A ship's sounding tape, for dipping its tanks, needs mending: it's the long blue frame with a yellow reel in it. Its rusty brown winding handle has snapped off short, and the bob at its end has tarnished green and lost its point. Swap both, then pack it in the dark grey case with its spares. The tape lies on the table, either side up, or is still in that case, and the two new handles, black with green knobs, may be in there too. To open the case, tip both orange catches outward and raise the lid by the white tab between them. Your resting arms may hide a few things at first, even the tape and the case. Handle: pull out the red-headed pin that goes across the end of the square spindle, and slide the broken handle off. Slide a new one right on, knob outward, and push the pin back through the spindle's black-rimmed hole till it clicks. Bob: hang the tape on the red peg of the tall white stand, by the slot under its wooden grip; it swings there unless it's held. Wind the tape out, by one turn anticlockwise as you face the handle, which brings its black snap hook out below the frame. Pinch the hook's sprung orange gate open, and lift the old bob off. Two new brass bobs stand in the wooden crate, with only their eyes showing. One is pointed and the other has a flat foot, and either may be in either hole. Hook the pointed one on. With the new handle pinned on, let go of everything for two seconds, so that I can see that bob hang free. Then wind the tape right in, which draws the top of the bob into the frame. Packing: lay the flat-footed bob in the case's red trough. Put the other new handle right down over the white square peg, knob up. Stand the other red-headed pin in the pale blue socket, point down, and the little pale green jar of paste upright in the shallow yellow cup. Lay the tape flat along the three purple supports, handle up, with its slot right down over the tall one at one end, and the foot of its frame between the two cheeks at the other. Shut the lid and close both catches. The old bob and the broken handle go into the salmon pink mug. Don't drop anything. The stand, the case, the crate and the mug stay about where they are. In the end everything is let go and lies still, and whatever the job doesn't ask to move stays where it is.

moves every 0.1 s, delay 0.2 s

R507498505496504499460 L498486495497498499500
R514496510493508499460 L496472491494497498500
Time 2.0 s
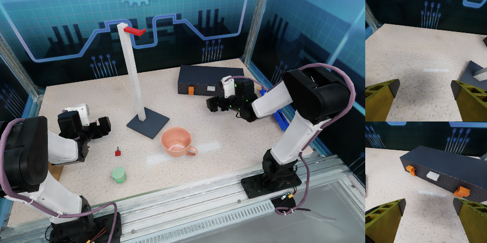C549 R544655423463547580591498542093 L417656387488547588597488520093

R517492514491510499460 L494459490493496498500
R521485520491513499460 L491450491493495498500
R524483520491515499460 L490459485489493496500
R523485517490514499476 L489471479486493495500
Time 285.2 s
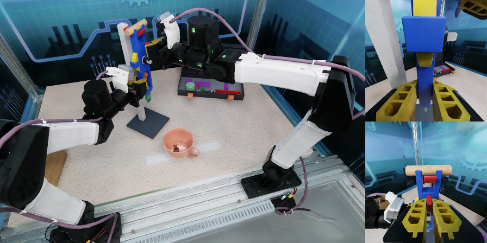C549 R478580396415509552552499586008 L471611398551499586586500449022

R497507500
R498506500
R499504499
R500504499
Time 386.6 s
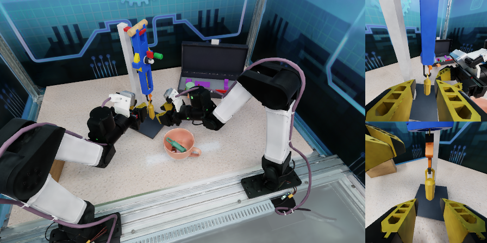C549 R481650395409528530532503595044 L468630389542506591591500458035

R502483502504499503500
R501490500503499502500
R500498499
hold
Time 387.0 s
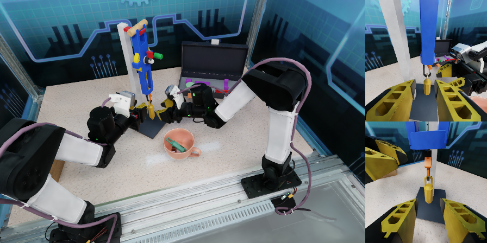C549 R482645395408525530532502595044 L468630389542506591591500458035

hold
hold
hold
hold
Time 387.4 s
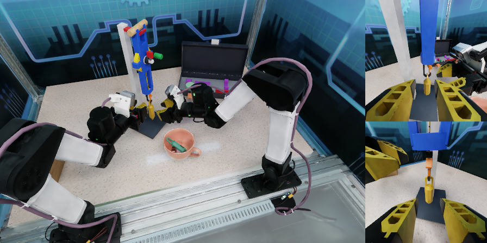C549 R482645395408525530531501595044 L468630389542506591591500458035

hold
hold
hold
hold
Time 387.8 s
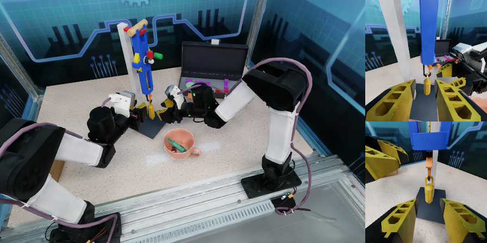C549 R482645395408525530531501595044 L468630389542506591591500458035

hold
hold
hold
hold
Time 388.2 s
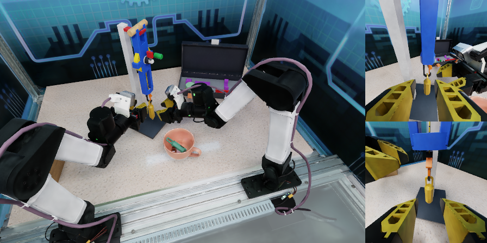C549 R482645395408525530531501595044 L468630389542506591591500458035

hold
hold
hold
hold
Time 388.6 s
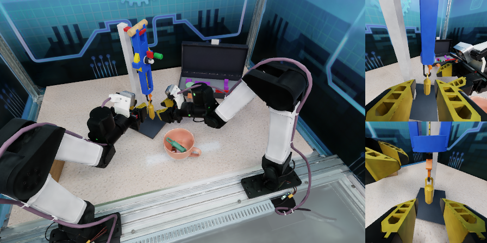C549 R482645395408524530531500595044 L468630389542506591591500458035

hold
hold
hold
hold
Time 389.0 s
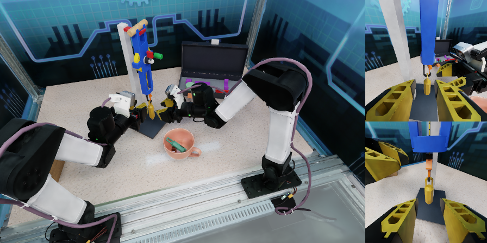C549 R482645395408524530531500595044 L468630389542506591591500458035

hold
hold
hold
hold
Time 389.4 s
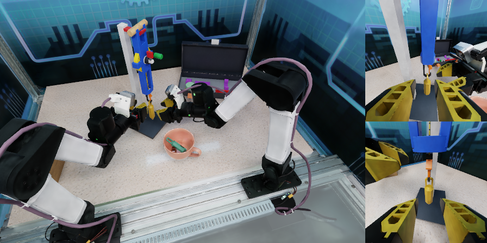C549 R482645395408524530531500595044 L468630389542506591591500458035

hold
hold
hold
R503492500499500499491 L501492498501500499520
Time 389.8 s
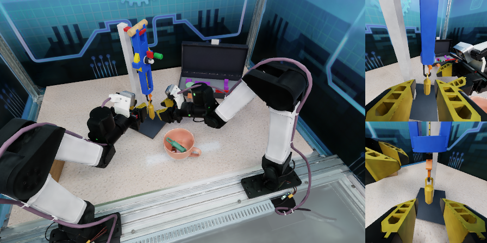C549 R482645395408524530531500595044 L468630389542506591591500458035

R506482499499500499491 L501484496501499499520
R509472498500500500495 L501476494502498499510
R511463498 L501469492503498498500
R513460501500501502500 L501469493503497498500
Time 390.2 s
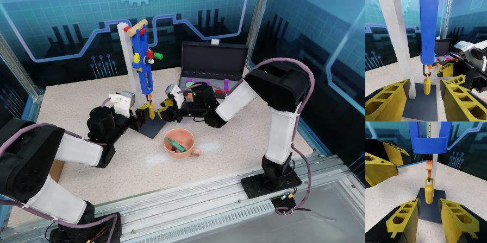C549 R482643395408524530531500595035 L468630389542506591591500458054

R513461503499502502500 L502474495502498498500
R511467503 L503479497
R510463504498502503500 L502476498501498498500
R509457505499502505500 L503472497502497498500
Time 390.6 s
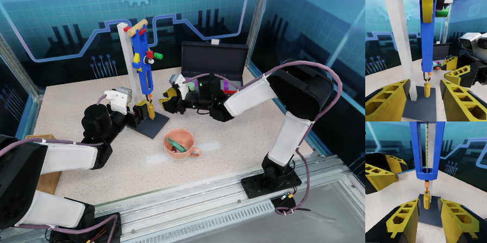C549 R486630395407519533533498594035 L467623386540503591592501460054

R508454506499502506500 L503468497504497497500
R508449507500502507500 L503466497504497497500
R509447507500502507500 L502468498503497497500
R509450506500502507500 L502468498503498497500
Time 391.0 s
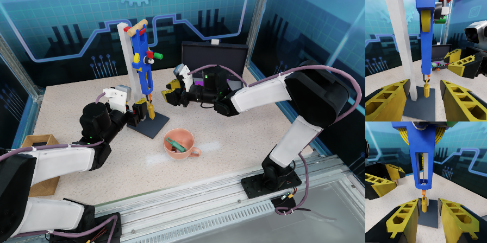C549 R489621396408515536536498593035 L467619385539503592592501461054

R509452504499502507500 L502473499503498497500
R508457503499501506500 L502479499502499498500
R508462503498501505500 L503483500
R508465504499501504500 L503482500503500498500
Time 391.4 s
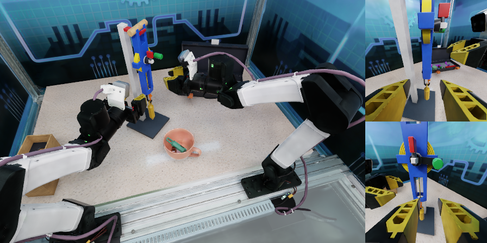C549 R491608398408507539539498592035 L467615384537502593593501463054

R506473502498501503500 L503479500504500497500
R505475501499500503500 L503479500504500497500
R504476500499500503500 L503481499504499498500
R505475501499500503500 L502488499
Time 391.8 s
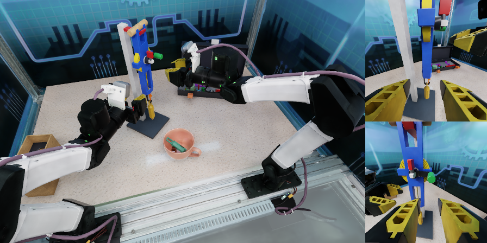C549 R493602400409504541541499591035 L467614385537501593593500463054

R505472501499500504500 L500496500
R505472500500500504500 L499502501
R505472500500500504500 L499502501
R505474500499500504500
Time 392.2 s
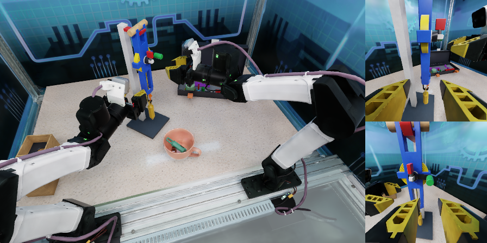C549 R493599400409503541541499591035 L468611384537498593593500463054

R505476500499500503500
R504479499
R504481499
R503482499
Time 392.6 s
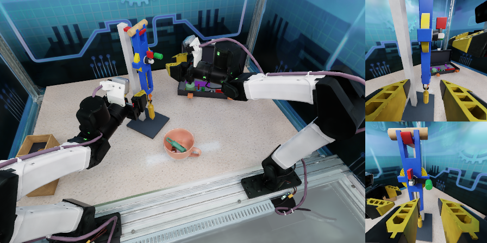C549 R493597401409502542542499591035 L468611384536499593593500464054

R503482499
R503482499
R503484498
R502491498
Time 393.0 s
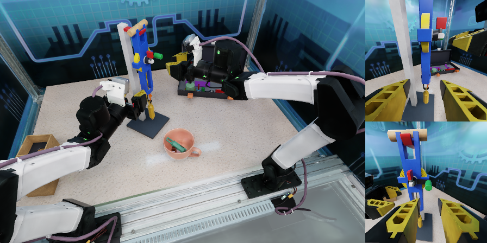C549 R494595401409502542542500591035 L468611384536499593593500464054

hold
R500503500
R500503501
hold
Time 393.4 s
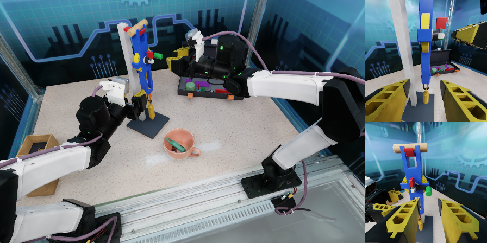C549 R494592400409500541541501591035 L468611384536499593593500464054

hold
hold
L502500506500502500491
L503500511500503500491
L505499515500505501495
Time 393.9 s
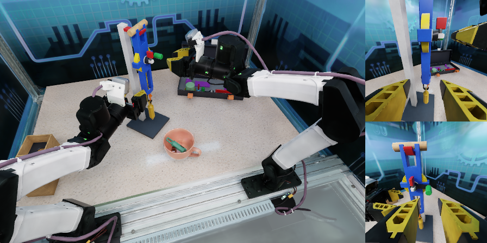C549 R495592400409501541541501591035 L468611385536499593593500464053

L505498516501506501500
L506495515502506500500
L508495513502507500500
L508495510502506500500
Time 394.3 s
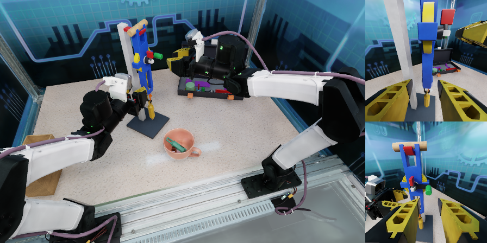C549 R495592400409501541541501591035 L468612390538501593593500462046

L508495509503504500500
L506496505503503500500
L505497505502503500500
L506496505502503500500
